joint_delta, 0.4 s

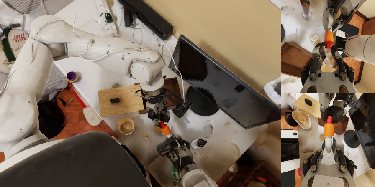R joints -2 -33 -26 -119 -43 -6 8, 336 -21 171, 23 80 -56, 96 -10 25, 24. L joints 16 -44 -8 -100 -5 -26 -58, 335 50 198, -22 -63 -75, -89 -19 42, 19. Camera 200 -2 1041, 17 22 -96, 79 -61 0

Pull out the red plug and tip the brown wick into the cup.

R499498501500500503502476 L494533495489483480486481
